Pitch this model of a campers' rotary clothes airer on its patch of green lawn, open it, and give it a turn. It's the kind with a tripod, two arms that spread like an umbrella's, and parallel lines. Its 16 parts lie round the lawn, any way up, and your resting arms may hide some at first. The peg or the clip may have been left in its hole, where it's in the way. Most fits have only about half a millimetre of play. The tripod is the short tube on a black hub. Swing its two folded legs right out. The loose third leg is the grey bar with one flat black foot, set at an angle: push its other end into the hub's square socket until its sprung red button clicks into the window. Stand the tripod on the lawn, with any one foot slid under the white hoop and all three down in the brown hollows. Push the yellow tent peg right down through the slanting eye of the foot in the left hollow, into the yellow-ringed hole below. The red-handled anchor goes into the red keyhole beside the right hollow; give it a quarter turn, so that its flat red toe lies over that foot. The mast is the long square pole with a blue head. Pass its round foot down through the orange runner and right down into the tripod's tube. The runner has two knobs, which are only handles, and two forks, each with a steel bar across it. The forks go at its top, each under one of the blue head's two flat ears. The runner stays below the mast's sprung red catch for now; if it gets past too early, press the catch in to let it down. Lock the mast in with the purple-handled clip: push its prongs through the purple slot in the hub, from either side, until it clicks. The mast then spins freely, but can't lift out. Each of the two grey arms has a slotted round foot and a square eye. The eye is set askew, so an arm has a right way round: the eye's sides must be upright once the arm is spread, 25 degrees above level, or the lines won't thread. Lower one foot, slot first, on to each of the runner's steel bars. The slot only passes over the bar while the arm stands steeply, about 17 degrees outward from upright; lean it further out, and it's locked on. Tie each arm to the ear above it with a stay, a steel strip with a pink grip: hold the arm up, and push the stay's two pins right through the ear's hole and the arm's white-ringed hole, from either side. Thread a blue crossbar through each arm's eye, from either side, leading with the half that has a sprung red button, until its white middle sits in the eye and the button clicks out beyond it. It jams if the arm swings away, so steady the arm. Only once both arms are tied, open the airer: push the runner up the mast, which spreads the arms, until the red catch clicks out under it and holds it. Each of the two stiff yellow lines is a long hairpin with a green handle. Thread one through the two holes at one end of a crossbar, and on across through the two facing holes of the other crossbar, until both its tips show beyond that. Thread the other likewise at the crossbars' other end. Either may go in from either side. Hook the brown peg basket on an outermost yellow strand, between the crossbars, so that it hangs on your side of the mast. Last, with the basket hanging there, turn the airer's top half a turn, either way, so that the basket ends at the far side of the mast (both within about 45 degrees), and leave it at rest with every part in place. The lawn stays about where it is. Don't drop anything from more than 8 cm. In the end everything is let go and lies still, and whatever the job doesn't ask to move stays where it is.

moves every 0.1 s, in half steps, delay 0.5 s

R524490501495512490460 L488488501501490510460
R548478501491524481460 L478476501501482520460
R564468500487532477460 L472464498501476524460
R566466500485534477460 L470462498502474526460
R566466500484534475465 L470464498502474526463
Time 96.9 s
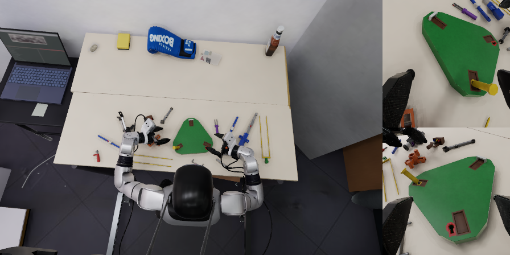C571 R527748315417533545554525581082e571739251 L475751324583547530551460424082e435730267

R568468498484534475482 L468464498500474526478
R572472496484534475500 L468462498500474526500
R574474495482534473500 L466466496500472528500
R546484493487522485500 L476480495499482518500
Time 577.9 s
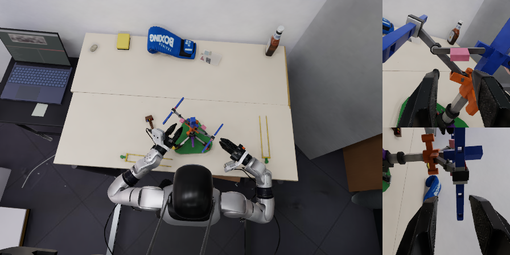C571 R536718307424503564503400508031e577733236 L492719324557500582574456449032e431729257

R570506526480534527500
R569512518480534527500
R567516514480534527500
R569522508478534525500
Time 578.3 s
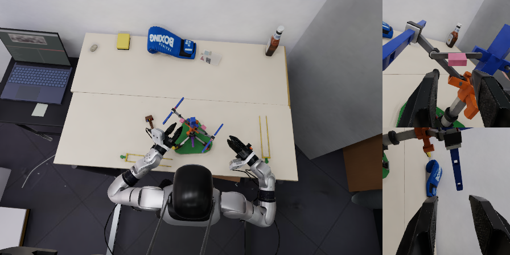C571 R546719311435502576516403516031e576732233 L492718324557499582574456448032e431729257

R564522504478532525500
R562524500478532525500
R562526498478532525500
R560528494478532525500
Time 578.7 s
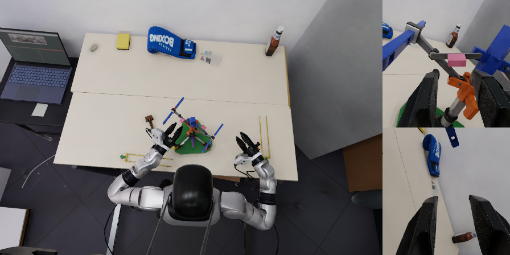C571 R557723314451505587534409525031e576732230 L492718324557498582573456448032e431729257

R560530492480532525500
R560532490478532525500
R559532488478532525500
R559532484478532525500
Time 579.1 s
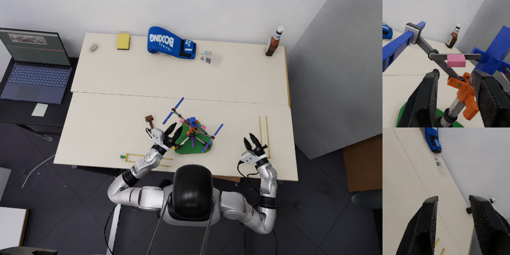C571 R567729315466514593552420531031e575731227 L492718324557498582573456448032e431729257

R557532482478532525500
R555534477476532526500
R553534475476532526500
R550532469476530526500
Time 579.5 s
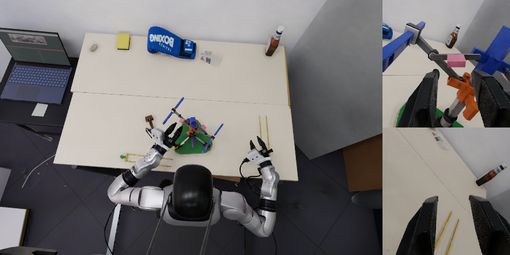C571 R577736313481524595569434531031e574731224 L492718324557498582573456448032e431729257

R548530467476530526500
R544530459476528526500
R541532453476530526500
R537528444476530526500
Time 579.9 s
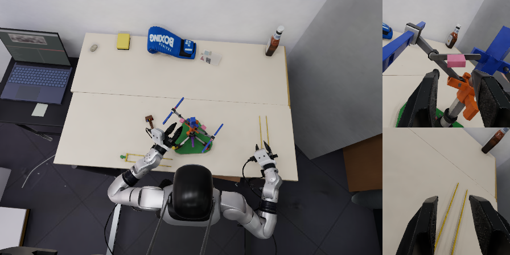C571 R585743309493537593583451526031e574730223 L492718324557498582573456448032e431729257

R532526440476530526500e501476476
R524524440477526523500e499476476
R519518449481522521500
R517512459485518517500
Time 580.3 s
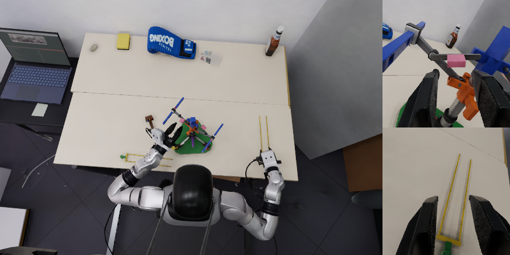C571 R591749303499550586593469519031e574728221 L492718324557498582573456448032e431729257

R512506473491512511500
R513512483492512506500
R513514487494510504500
R515518487492510506500
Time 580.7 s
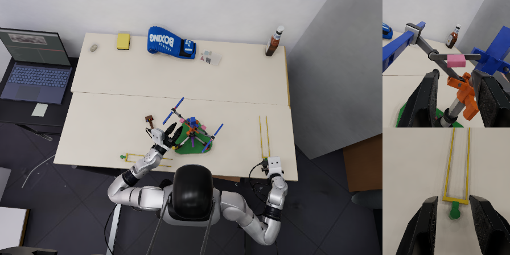C571 R595755293503563578599486508031e574725218 L492718324557498582573456448032e431729257

R513518489492510506500
R511516491494510504500
R509514491494508504500
R511514491494508504500
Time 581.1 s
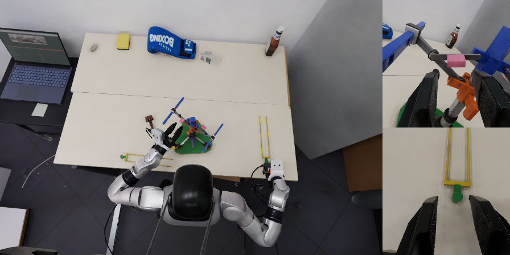C571 R596758290502568574600493503031e573725217 L492718324557498582573456448032e431729257

R511512491494508504500
R510504495
R508500496
R508498498
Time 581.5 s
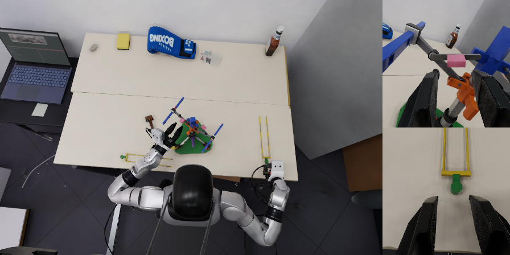C571 R596761289502570571600497499031e574725218 L492718324557498582573456448032e431729257

R508496498
R508496498
R510496497
R508496498
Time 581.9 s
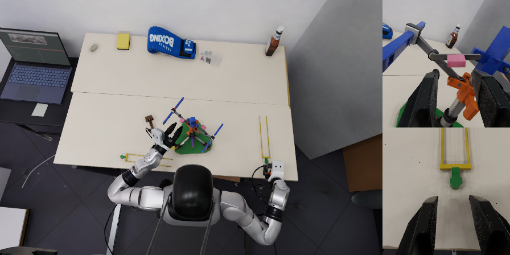C571 R596763288502572569600500497031e574726219 L492718324557498582573456448032e431729257

R508496498
R508494500
R508494500
R508496498
R508496498
R508494500
R509516519
R510532535
R512532529
R515528517496502494500
R513524515498502494500
R513514511500502494468
R512506501500502496468
R510502495498502496483
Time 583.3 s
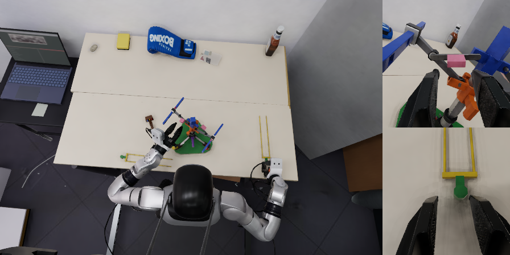C571 R596767293500571570600502497031e575728222 L492718324557498582573456448032e431729257

R510502495498502496486
R510502495498502496486
R510500493498502498486
R510484493
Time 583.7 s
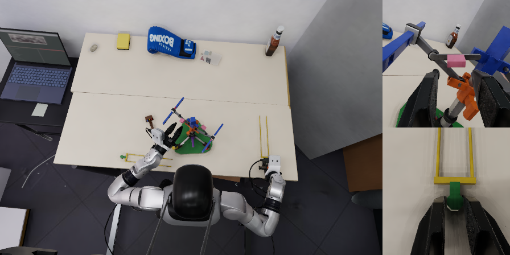C571 R597770296501571570600500498014e575730225 L492718324557498582573456448032e431729257

R510468493
R510454495
R508446500
R508462500
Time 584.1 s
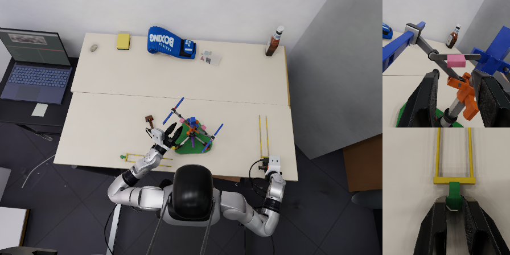C571 R597770296501571570600500498014e575729225 L492718324557498582573456448032e431729257

R506478500
R508488500
R508490500
R508492500
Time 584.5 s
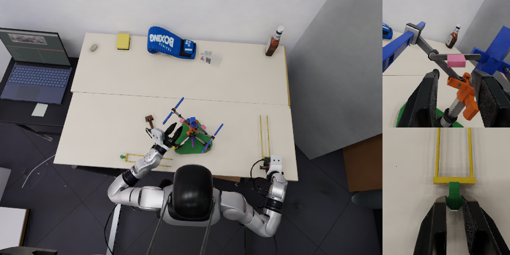C571 R597765295501573569600500498014e576728225 L492718324557498582573456448032e431729257

R508492500
R508492500
R508492500
R508492500
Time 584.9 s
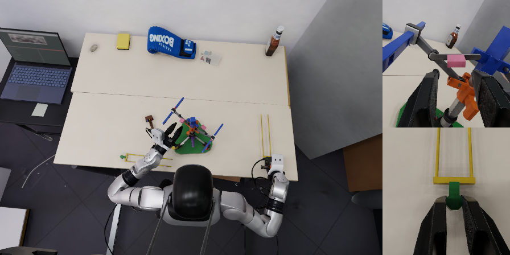C571 R597763295501572569600500498014e577727225 L492718324557498582573456448032e431729257

R506494500
R506494500
R506494500
R504496500
R504496500
R504496500
R504496500
R504496500
R504496500
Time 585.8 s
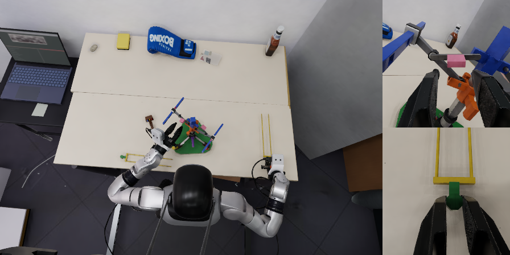C571 R597762295502572569600500497014e577727225 L492718324557498582573456448032e431729257

R502498500
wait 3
R496476492500494500490 L501500484511502509500
R491450483500484500490 L502500470521504519500
R487438477500476500490 L508498465532508526500
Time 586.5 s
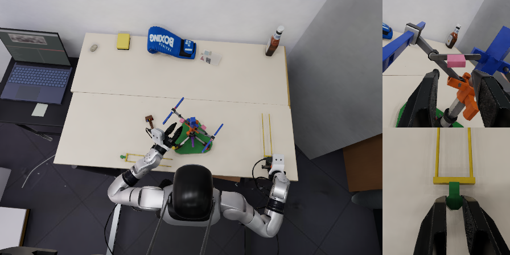C571 R598762295502572569600500497014e577725224 L492718324557498582573456448032e430729256

R485438477502474502490 L514494471538508530500
R485440479504472502490 L519494477538508530500
R485442479504472502490 L523500477536508530500
R487446479504472502490 L523502479534508530500
R489448477504474500490 L523502481534508530500
R492450474504474500490 L521502483534508530500
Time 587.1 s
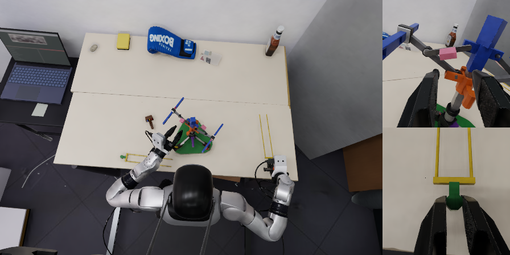C571 R596754291494573568600500509014e578720221 L492718319560493580576474441032e430729253

R494452474502474500490 L519504485534508530500
R494454474502474500490 L519506487534508530500
R494456472502474500490 L519506487534508530500
R496456470502474498490 L519506487534508530500e493486512
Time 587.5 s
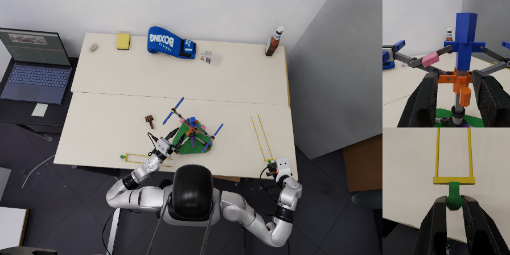C571 R592744287480572567596502527014e579714218 L496717316565487575576502435032e430729253

R496456470502474498490 L519506487532508532500e493484514
R494456470500476500490e498464492 L519506487532506530500
R492456470500476500490e498458492 L519506487532506528500
R488452473502474502490 L519508489534506530500
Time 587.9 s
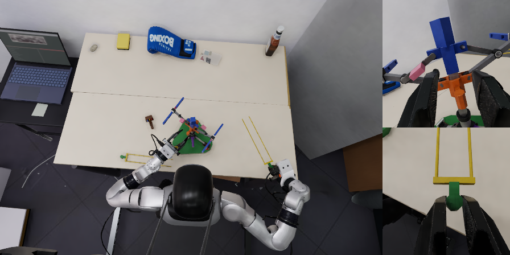C571 R589736282468571563590502543014e579709217 L499717314571483568569529434032e430728254

R489450477506474502490 L517508489534506532500
R489452477504476502490 L519508489534508530500
R486456475502476502490e488430497 L519508489532508530500
R481456485504478504490 L519508491532506530500
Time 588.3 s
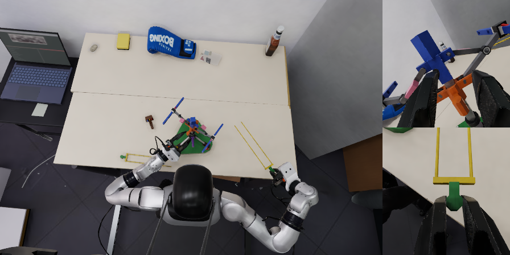C571 R587729276459572555581502558014e578704216 L503716311577482561559554440032e429727256

R478454497510480503490 L519506491532506530500
R488466503512490501490 L521506491532506530500
R500482500508498502490 L523506489532506530500
R506490502506502500490e492480500 L525506490532506530500
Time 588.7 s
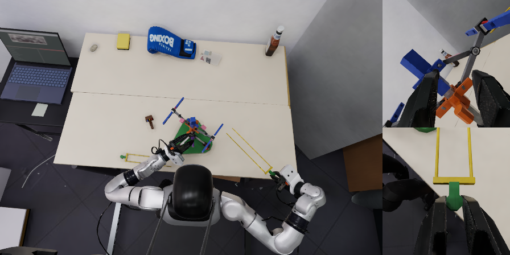C571 R584722272450573546570504571014e578697216 L506716309583484553545575453032e429725259

R508494500e492476502 L525506490532506530500
R508494500504506500490 L528506492532504530500
R508492502506506500490 L528506494530504526500
R510494499504506500490 L522506497521502519500
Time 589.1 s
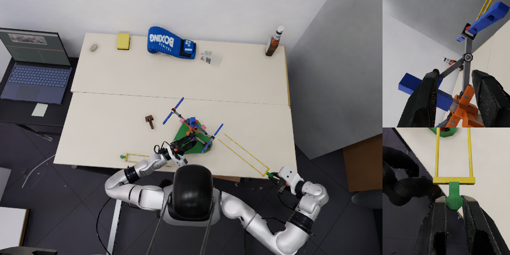C571 R580717271444571543562502578014e576688216 L510716308588488547529591469032e429724263

R510494497502506500490 L518506501513502513500
R510494497502506500490e492478502 L516506503507500510500
R510496497502506500490e490476503 L516504503506500508500e517516513
R512494499504506500490 L514506505504498508500
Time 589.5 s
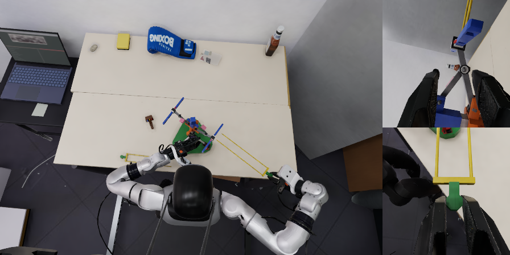C571 R580717272443571542561503579014e576686217 L515716306591494541511599488032e431724268

R512490501506506500490 L514504507506500508500
R512494497504506500490 L513504509506498508500
R512496497502506500490 L506506508502498506500
R512496497502506498490e494488500 L502506506
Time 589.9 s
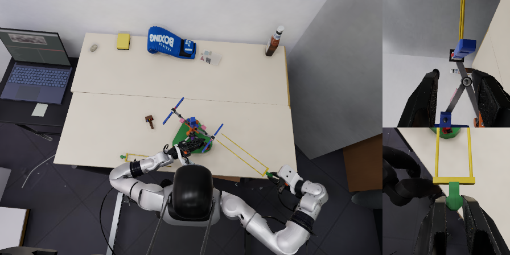C571 R580718271443571540561504579014e575684217 L519716305592497539505600495032e433725271

R512496497502508500490e494488500 L498504506
R512494497502508500490 L498504504
R512492497504508500490 L500504504
R514494497502508498490 L500502504
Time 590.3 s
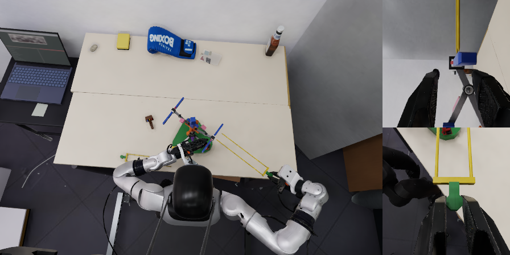C571 R580717272443571542561502579014e575683218 L521716305593499538502600500032e435726273

R514494497502508498490 L500502504
R514496497502508498490 L498502504
R512496497502508498490 L498502504
R512494497502508498490
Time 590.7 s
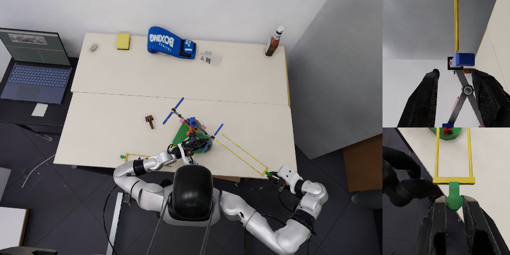C571 R580717272442570541561503579014e575682218 L521716305593499538501600500032e436726274

R512494495502506498490
R512494495502506498490 L500502504
R512496495502506498490 L498502504
R512496495502508498490
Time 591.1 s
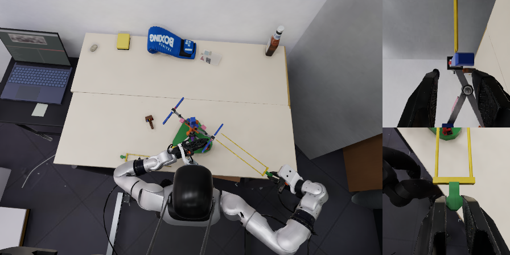C571 R580717272442570542561503579014e575681218 L521716306592500538501600500032e436726274

R512496495502508498490
R512496495502506498490
R512496495502506500490
R512496495502506500490
R514496497502508498490
R512496497502508498490
R512496497502508498490
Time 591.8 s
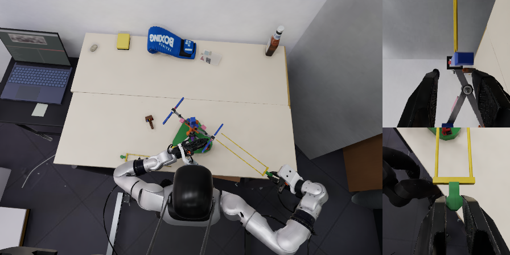C571 R580717272443571542561503579014e574681218 L521716306592500538501600500032e436726274

R512496495500506500490 L512500505
R512496495500506500490 L521502511
R514496495502508498490 L525504512
R514496495502508498490 L521506511
R512496495502508498490 L516504507
R512496495502506500490 L514502507
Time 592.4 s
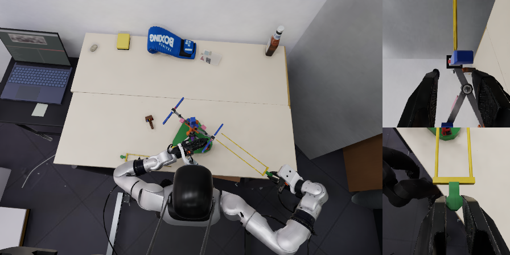C571 R580717272443570542561502579014e574681218 L521716306592499539501600499032e436727274

R512496495500506500490 L514502507
R512496495502508498490 L516500507
R512496495502508498490 L514502505
R512496495502508498490 L508502503502500500468
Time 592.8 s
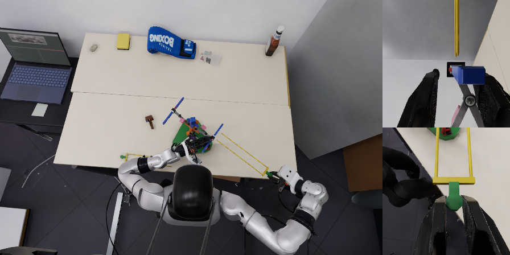C571 R580717272443570542561502579014e575681218 L525716308592500538501600499032e440728277

R512496495500506500490 L504500502502500500468
R512496495500506500490 L502498500502500500481
R512496497500508498490 L502500500502500502483
R512496497502508498490 L502500500502500502483
